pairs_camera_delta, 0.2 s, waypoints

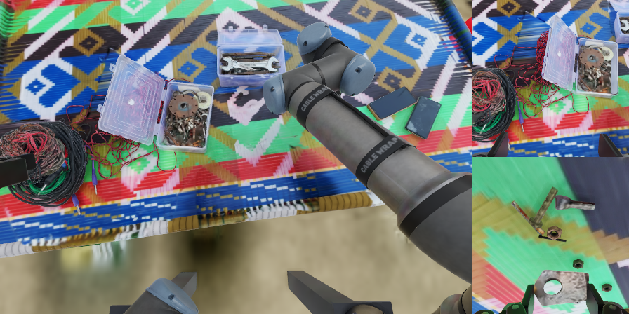R 324 -132 772, 48 46 75, 34 -88 32, 53. L -329 5 330, -4 -20 98, 100 0 4, 88. Camera 743, 1 -29 -96

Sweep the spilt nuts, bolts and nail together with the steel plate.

R: position x=+52 y=-22 z=+16 rotation rx=+1.1 ry=-6.3 rz=-15.6 grip=-18
